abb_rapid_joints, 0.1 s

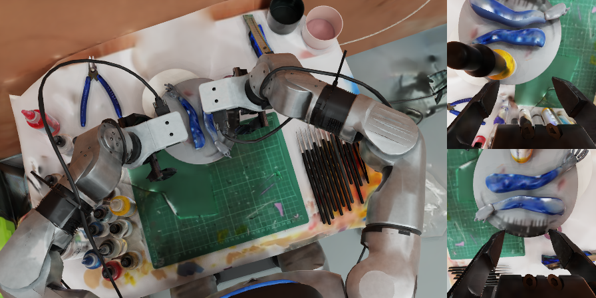R joints -79 -41 75 17 35 39 54, 323 -60 70, 1 36 -93, 100 -9 -3, 71. L joints -78 58 -77 -3 -39 42 -50, 295 79 71, 3 -40 -91, -100 -9 1, 82. Camera 140 13 866, 15 -4 -99, -28 -96 0
T_ROB_R: MoveAbsJ [-79.0,-41.0,74.8,16.8,35.4,39.3,53.5], vmax, fine, tool0;
T_ROB_R: g_MoveTo 71.0;
T_ROB_L: MoveAbsJ [-77.9,58.4,-76.7,-2.7,-39.4,42.1,-49.5], vmax, fine, tool0;
T_ROB_L: g_MoveTo 82.1;

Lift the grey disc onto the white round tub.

T_ROB_R: MoveAbsJ [-81.4,-36.2,74.6,24.7,34.0,36.7,55.6], vmax, fine, tool0;
T_ROB_R: g_MoveTo 69.8;
T_ROB_L: MoveAbsJ [-79.2,56.2,-77.5,5.3,-36.4,35.2,-55.4], vmax, fine, tool0;
T_ROB_L: g_MoveTo 82.2;
